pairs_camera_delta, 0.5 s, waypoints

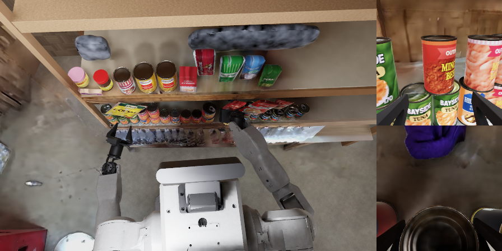R 211 -70 1350, -1 -28 96, 100 -4 0, 74. L -314 6 1283, 24 -94 22, 97 23 -7, 68. Camera 1346, 0 -30 -95

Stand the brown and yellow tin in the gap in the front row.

R: position x=-7 y=-7 z=+13 rotation rx=+0.2 ry=-0.2 rz=+0.2 grip=+15 | L: position x=+0 y=+1 z=+0 rotation rx=+0.0 ry=+0.0 rz=+0.1 grip=-1
